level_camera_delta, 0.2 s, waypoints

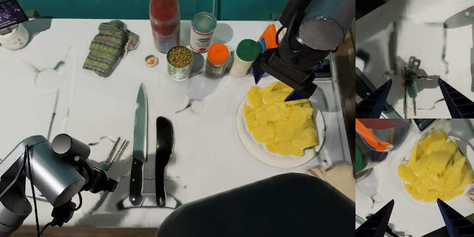R 241 646 275, 0 100 -1, 82 -1 -57, 82. L -224 766 68, 0 100 0, -92 0 40, 88. Camera 788, 0 96 29, 100 0 0

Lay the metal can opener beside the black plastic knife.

R500500500500500500501 L500505501501500499460
